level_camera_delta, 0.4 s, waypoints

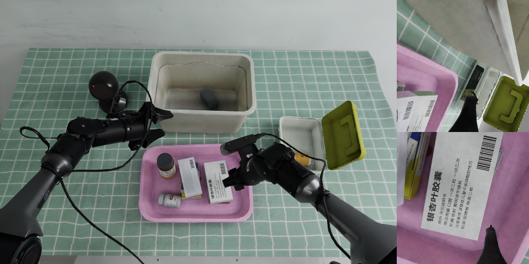R 119 748 250, -13 98 16, 92 6 38, 44. L -93 657 368, 71 55 44, 40 -83 39, 58. Camera 862, 0 89 46, 100 0 0

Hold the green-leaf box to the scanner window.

R447492485505529503499 L500500500500500500501
